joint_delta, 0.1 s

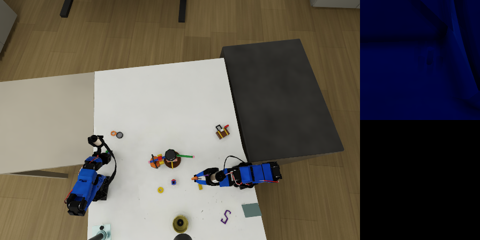R joints 12 -71 85 15 91, -7 -105 94, 0 88 -48, 100 -2 -3, 9. L joints -88 -61 83 37 91, 151 289 33, 51 -7 -86, 18 98 2, 41. Camera -25 -43 894, 33 -1 -94, -8 -100 -1

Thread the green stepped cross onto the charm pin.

R500500500500500491 L502527521462495501
